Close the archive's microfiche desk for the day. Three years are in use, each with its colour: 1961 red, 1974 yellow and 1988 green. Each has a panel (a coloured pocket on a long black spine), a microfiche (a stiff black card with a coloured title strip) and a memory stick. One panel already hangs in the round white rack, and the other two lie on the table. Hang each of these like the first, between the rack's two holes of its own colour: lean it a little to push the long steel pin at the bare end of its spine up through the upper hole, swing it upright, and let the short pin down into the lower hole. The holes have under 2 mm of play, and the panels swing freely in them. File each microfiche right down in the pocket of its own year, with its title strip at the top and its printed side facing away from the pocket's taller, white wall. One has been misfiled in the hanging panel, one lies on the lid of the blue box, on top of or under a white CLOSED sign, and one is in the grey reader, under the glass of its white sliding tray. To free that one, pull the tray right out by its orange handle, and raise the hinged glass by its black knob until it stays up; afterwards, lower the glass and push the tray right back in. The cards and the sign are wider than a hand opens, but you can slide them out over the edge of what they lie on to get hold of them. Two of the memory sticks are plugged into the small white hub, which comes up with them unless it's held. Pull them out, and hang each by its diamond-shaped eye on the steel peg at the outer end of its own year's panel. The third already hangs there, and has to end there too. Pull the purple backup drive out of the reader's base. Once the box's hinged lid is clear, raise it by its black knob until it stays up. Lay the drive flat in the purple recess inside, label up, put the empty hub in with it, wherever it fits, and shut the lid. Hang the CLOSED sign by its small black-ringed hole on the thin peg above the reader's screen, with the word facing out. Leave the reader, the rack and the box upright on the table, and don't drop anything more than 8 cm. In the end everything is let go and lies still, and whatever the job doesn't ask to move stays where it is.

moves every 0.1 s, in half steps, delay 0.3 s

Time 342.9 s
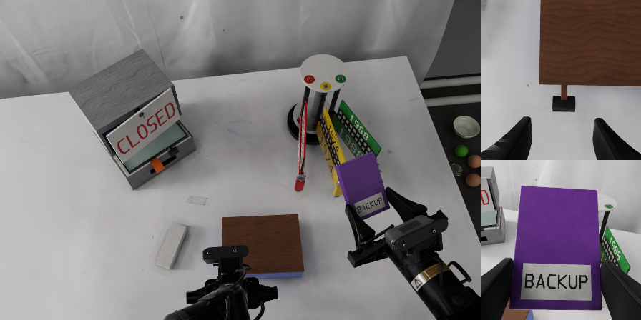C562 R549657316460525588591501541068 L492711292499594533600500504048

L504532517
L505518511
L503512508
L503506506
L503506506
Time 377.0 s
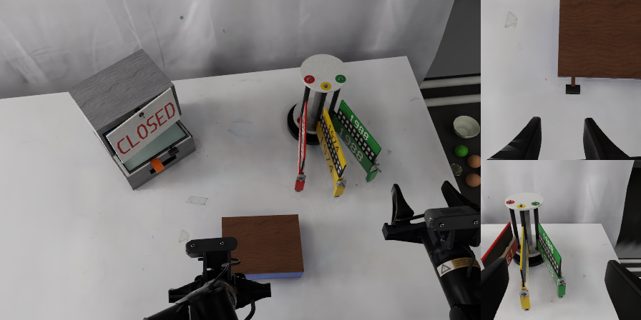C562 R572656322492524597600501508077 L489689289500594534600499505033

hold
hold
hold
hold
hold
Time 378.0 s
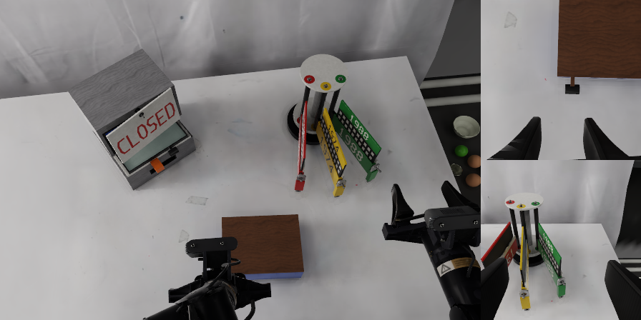C562 R572656322492524597600501508077 L489689289500594534600498505033

done
